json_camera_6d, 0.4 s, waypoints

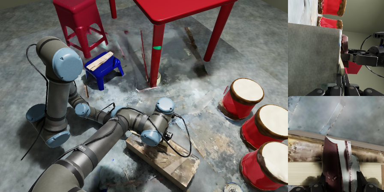R 75 226 956, -2 60 80, 90 36 -25, 51. L -74 191 1020, 89 26 -38, -8 -72 -69, 5. Camera 1034, 0 -59 -81
{"right": {"position": [0.075, 0.226, 0.956], "rotation": [0.443, -0.711, 0.547, 0.897, 0.363, -0.253], "gripper": 0.051}, "left": {"position": [-0.074, 0.191, 1.020], "rotation": [0.447, -0.643, 0.622, -0.082, -0.722, -0.687], "gripper": 0.005}}

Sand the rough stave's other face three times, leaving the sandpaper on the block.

{"right": {"position": [0.081, 0.228, 0.956], "rotation": [0.442, -0.711, 0.547, 0.897, 0.361, -0.254], "gripper": 0.011}, "left": {"position": [-0.074, 0.190, 1.020], "rotation": [0.446, -0.642, 0.623, -0.083, -0.723, -0.686], "gripper": 0.000}}
